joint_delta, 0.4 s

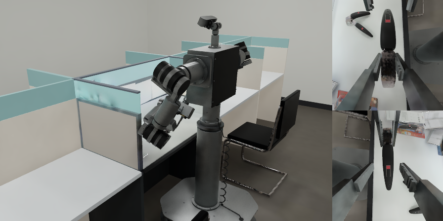R joints 153 -92 -23 101 29 -54 -149, 258 15 154, 20 53 -82, 97 0 24, 44. L joints 63 81 -12 -105 -20 67 9, 266 84 125, 22 -53 -82, -97 -3 -24, 20. Camera -761 1504 906, 55 -76 -34, -81 -59 0

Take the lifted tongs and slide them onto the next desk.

R504505503511502494500501 L500500500500500500500492
